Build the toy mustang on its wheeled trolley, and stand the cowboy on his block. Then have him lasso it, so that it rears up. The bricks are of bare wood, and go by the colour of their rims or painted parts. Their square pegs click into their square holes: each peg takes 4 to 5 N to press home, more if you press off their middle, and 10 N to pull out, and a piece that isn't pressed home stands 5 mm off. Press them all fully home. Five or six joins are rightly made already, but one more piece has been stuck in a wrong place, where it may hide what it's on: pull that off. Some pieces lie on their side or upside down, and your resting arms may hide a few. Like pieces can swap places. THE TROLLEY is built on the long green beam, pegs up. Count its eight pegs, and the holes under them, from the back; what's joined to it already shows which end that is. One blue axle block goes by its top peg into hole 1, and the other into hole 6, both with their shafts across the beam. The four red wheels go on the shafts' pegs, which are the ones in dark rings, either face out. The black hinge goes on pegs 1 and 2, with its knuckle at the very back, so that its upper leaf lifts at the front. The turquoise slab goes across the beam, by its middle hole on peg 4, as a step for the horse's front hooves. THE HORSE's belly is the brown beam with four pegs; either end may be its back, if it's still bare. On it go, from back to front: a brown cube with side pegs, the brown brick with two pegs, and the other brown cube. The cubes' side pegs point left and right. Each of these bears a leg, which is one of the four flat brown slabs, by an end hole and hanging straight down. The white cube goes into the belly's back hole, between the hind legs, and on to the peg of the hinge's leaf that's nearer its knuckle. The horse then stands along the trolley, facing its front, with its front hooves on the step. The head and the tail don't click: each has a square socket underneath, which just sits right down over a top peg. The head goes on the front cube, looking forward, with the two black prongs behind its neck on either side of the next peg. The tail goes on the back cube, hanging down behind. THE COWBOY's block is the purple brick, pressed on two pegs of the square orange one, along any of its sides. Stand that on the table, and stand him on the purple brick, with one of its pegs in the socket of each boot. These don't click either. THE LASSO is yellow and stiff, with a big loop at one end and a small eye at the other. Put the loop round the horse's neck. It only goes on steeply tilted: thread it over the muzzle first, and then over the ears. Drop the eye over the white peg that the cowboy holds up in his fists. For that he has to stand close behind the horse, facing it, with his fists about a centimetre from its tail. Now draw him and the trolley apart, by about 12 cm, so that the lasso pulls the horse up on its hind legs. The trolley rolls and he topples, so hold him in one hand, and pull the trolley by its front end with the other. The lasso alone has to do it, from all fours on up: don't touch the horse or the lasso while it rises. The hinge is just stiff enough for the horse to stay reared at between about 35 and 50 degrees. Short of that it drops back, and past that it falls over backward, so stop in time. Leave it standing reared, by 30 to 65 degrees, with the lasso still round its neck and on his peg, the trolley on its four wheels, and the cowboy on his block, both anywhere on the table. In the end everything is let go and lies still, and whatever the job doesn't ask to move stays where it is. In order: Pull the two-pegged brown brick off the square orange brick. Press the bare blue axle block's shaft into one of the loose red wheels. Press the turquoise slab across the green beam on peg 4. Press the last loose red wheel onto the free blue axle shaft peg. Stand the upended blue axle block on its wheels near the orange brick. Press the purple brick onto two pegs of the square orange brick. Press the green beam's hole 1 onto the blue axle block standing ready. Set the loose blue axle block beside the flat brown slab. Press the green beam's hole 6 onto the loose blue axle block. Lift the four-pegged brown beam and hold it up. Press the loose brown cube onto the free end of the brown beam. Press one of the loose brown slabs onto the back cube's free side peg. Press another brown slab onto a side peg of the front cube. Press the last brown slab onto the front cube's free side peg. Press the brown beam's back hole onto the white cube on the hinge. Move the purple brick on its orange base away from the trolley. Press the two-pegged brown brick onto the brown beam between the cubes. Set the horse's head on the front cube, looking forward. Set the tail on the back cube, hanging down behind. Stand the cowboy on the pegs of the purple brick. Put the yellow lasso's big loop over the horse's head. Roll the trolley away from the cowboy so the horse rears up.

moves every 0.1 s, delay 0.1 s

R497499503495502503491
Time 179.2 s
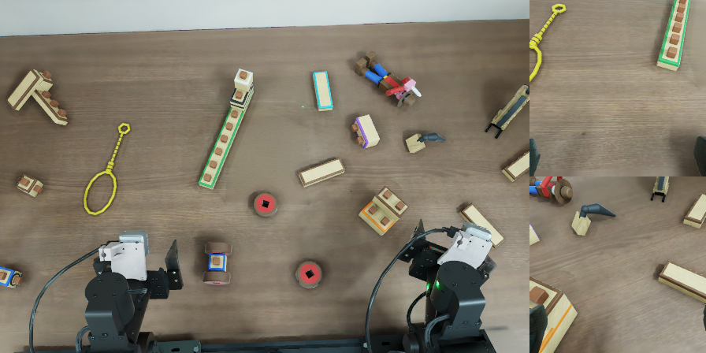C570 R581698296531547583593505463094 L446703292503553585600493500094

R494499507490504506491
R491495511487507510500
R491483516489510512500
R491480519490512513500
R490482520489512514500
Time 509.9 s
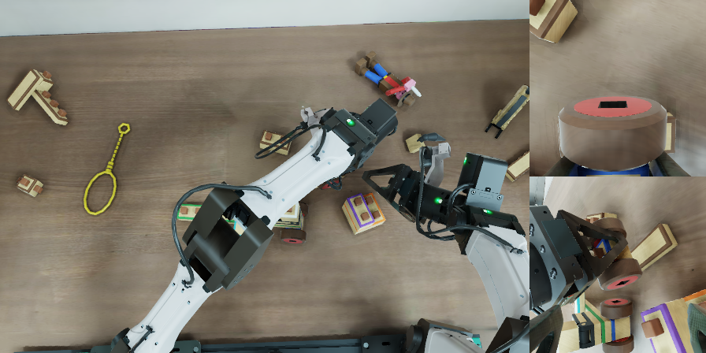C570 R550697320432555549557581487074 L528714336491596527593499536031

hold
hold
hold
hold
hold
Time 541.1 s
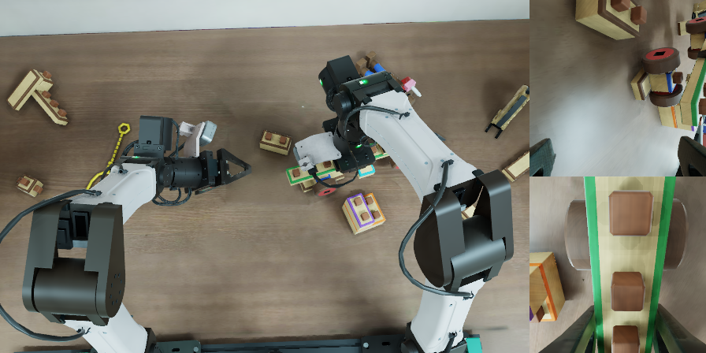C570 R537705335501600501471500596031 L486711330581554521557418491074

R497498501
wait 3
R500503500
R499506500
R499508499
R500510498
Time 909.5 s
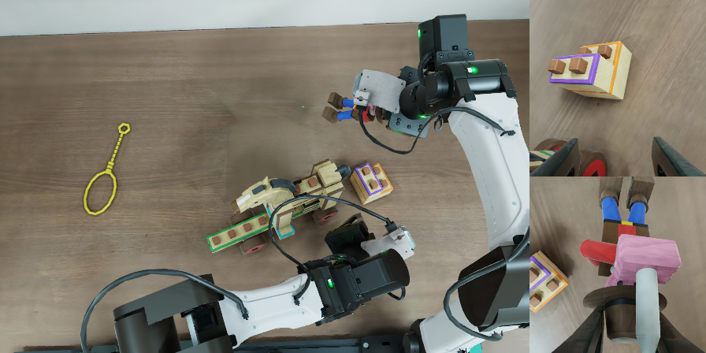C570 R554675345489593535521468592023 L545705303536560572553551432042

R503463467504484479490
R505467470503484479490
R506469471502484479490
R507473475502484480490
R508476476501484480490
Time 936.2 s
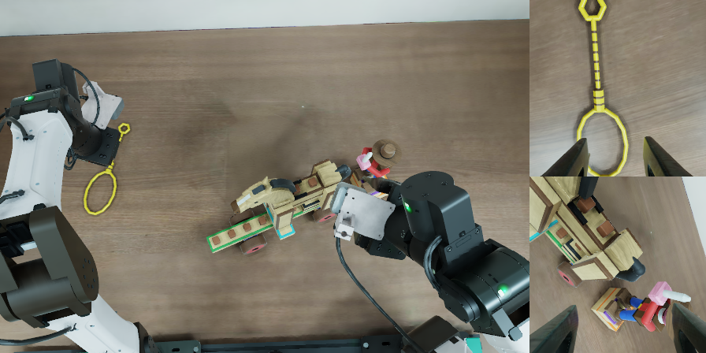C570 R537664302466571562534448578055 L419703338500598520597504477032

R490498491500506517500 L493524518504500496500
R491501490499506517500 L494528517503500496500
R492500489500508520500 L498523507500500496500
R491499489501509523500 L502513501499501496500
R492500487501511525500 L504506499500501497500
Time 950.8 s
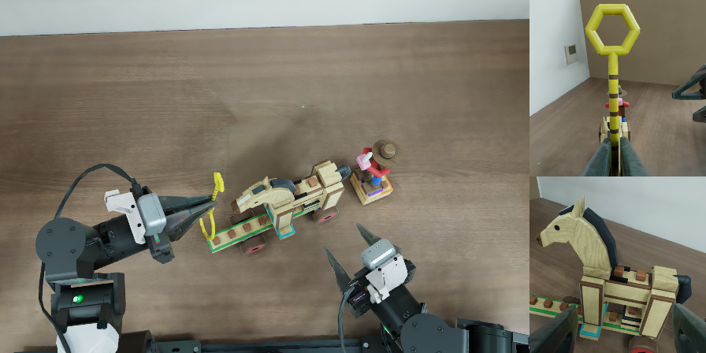C570 R529666287449523583584492553055 L482650297592495538539503408004

R500498501 L506499510498497497497
R500498500 L505498511499497498497
R500498500 L504499511498497498497
R500498501 L501499511498496498497
R500498501 L499499510499496499497
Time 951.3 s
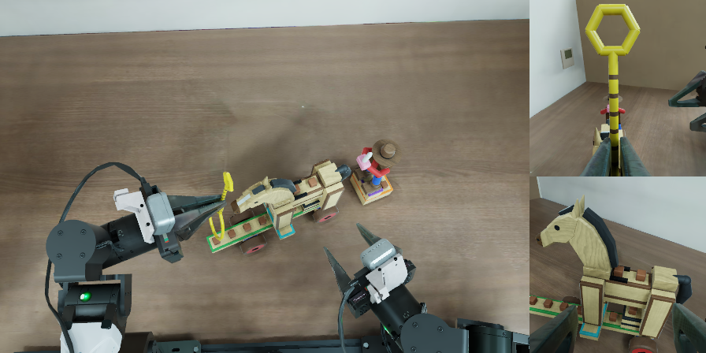C570 R529666287449523583584492553055 L485649297593494537537501407004

R500498500 L498499509499496499497
R499498500 L499499509499497499497
R499498500 L499500509499497499497
R500498500 L499500508
R500498500 L499500508
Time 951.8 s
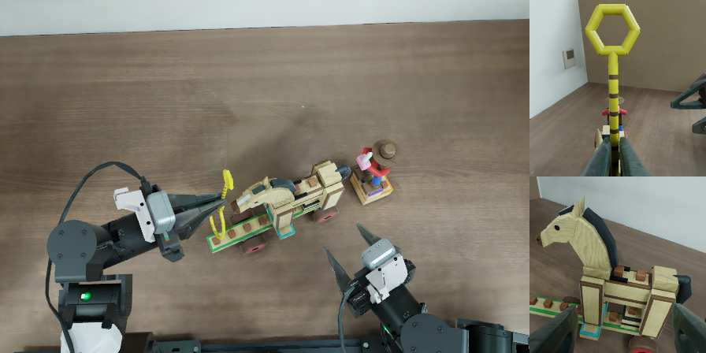C570 R529666287449523583584492553055 L485649297592493538538501408004

R500498500 L499500508
R500498501 L499500508
R500498501 L499500508
R500498500 L499500507
R499498500 L499499506
R500498500 L499499505
R500498501 L499499505
R500498501 L499499505
L499499505
R500498500 L499499505
R499498500 L499499504
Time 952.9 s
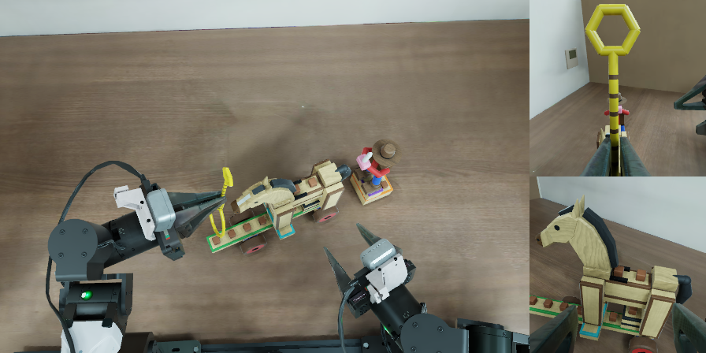C570 R529666287449523583584492553055 L485649298592493540540500408004

R499498500 L499499503
R500498500 L500498502
R500498500 L500498501
R499498500 L500498501
R499498500
R500498500
R500498500
R499498500 L504498502
R499498500 L508497504501499499497
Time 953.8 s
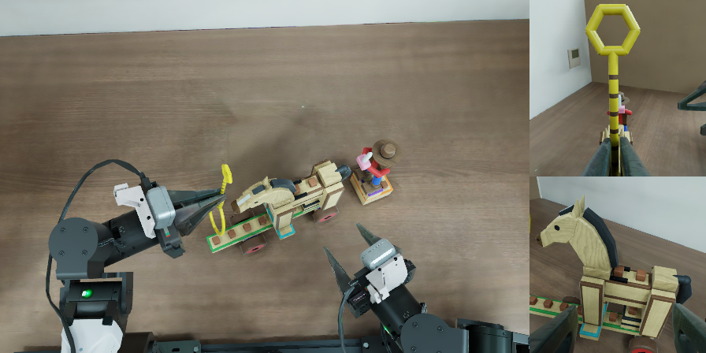C570 R529666287449523583584492553055 L484649299591493540540499409004

R500498500 L511497507
R500498500 L511496509
R499498500 L512496510
R499498500 L512494510503498500497
R500498500 L512489510505498501497
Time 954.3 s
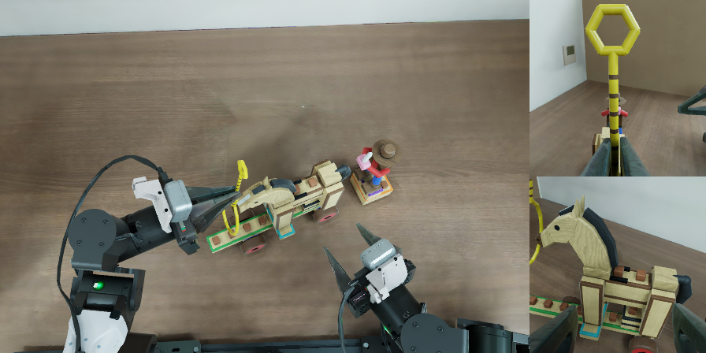C570 R529666287449523583584492553055 L490652301592494539539495408004

R500498500 L511485509506497501497
R500498500 L511481509507497500497
R500498500 L511482509506498500497
R500498500 L507485508505498500497
R500498501 L506484507505498500497
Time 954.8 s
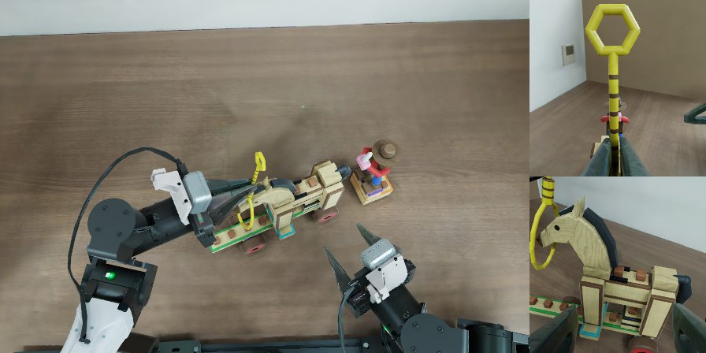C570 R529666287449523583584492553055 L495651304592494540540495408004

R500498501 L506483506505498500497
L507483506505499500497
R499498500 L507484506505499501497
R499498500 L507486506505499501497
R499498500 L507485505505499500497
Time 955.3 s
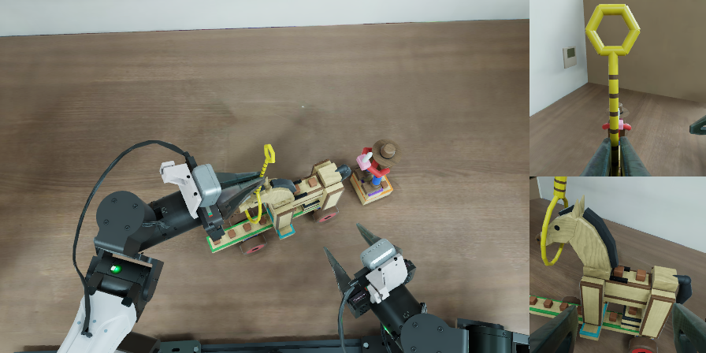C570 R529666287449522583584492553055 L498648305591494540540495409004

L506486505505499500497
L503486504505499500497
L501486503505499500497
L500487502505499500497
R500498500 L500488501505500500497
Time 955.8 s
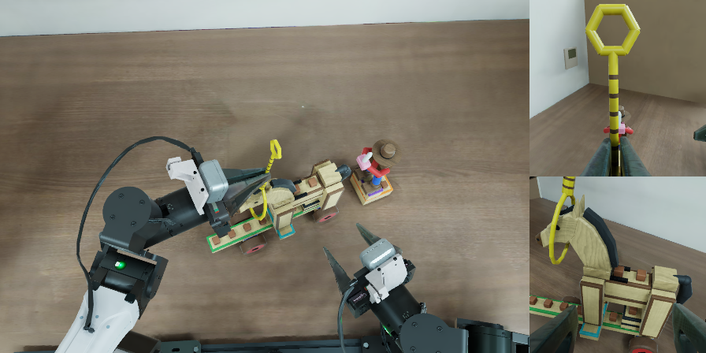C570 R528666287449523583584492553055 L500648307591494541541496409004

R500498500 L501488501505500500497
R500498500 L501488500505500500497
R500498499 L501488500505500500497
R500498499 L500488501505500500497
R500497500 L500488501505500500497
R501497500 L500488500505500500497
R500497500 L500488500505500500497
R500498500 L500488500505500500497
R500498499 L500488501505500500497
R500498499 L500488500505500500497
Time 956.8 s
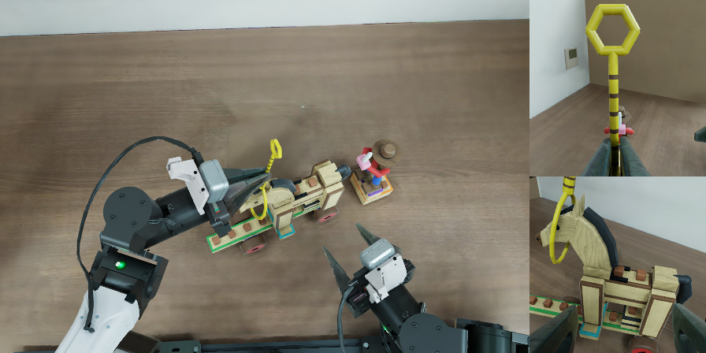C570 R528666287449523583584492553055 L500648307591494541541496409004

R500497500 L500490500504500500497
R501497500 L500491500503500500497
R500498499 L500491500503500500497
R500497500 L500491500503500500497
R500498500 L500492500503500500497
R500497499 L500492500503500500497
R500498499 L500493500
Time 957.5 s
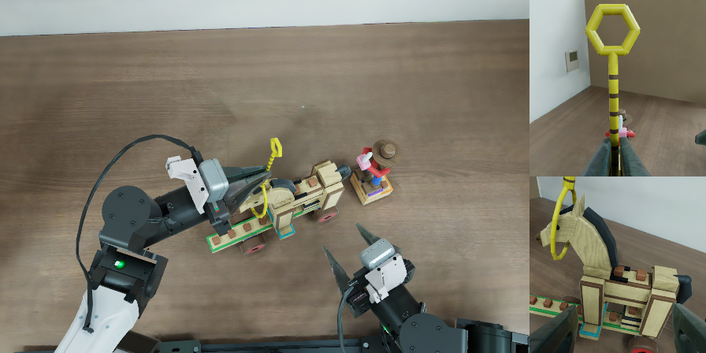C570 R528666287449523583584492553055 L500646307591493541541497409004

R500498500 L500494500
R501497500 L500495500
R500498500 L500495500
R500497500 L500495500
R500498499 L500495500
R500498499 L500495500
R500497500 L500495500
R501497500 L500495500
R500498500 L500496500
R500497499 L500498500
R500498499
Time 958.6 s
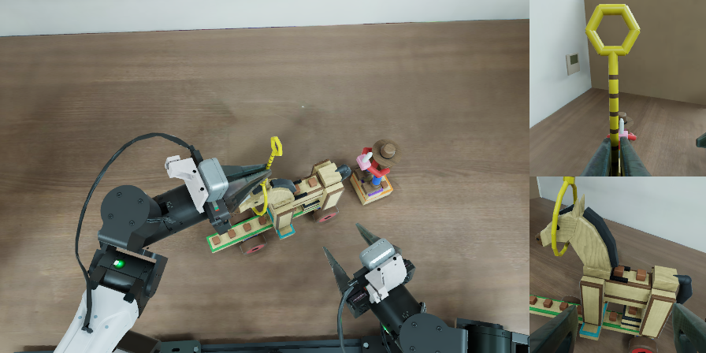C570 R528666287449523583584492553055 L500645307591493541541499409004

R500497500
R501498500
R500498500 L502497501
R500497500 L504494502
R500498499 L507495503499500502497
R500498499 L509498505498500504497
R500498500 L510501506498500506497
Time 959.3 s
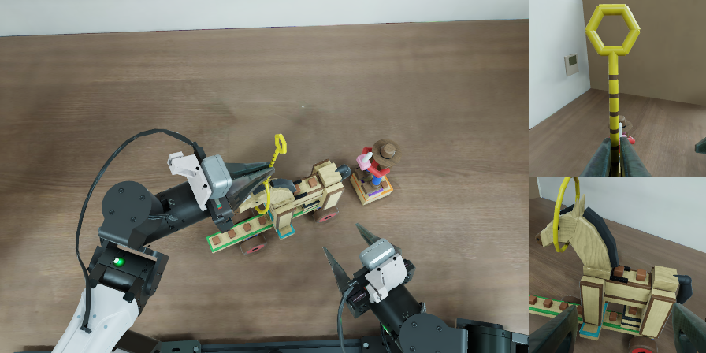C570 R528666287449523583584492553055 L502643307591494541541499409004

R501498500 L510502506498499508497
R500497500 L510503506498499509497
R500497500 L510502506500499509497
R500497499 L509503507500499509497
R500498499 L509505507499499510497
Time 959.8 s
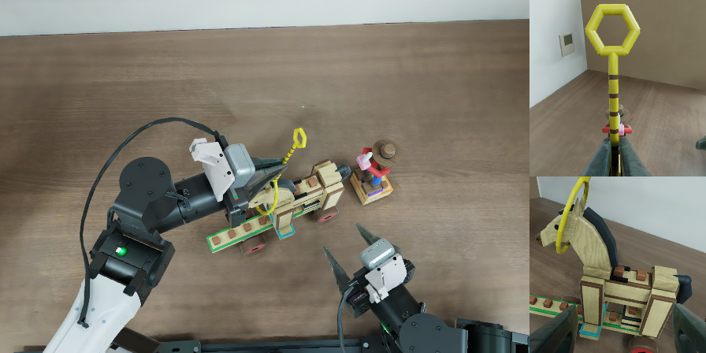C570 R528666287449523583584492553055 L506644309591507540540497409004

R500498500 L509506507499499510497
R501498500 L509505507500499510497
R500498500 L509506507499499510497
R500498499 L509507507499500510497
R500497499 L508507506498500510497
